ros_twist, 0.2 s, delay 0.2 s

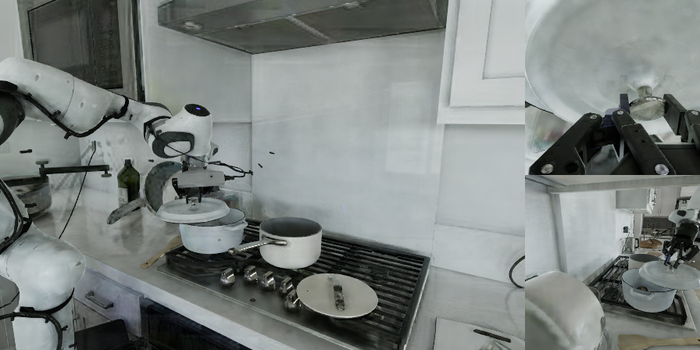R 431 179 227, 13 49 -86, -97 25 -1, 36. Camera 72 -816 489, 53 83 -17, 84 -54 0

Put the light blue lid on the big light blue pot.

twist: {linear: {x: 0.081, y: 0.010, z: 0.001}, angular: {x: -0.02, y: 0.02, z: -0.05}}
gripper: {position: 0.000}
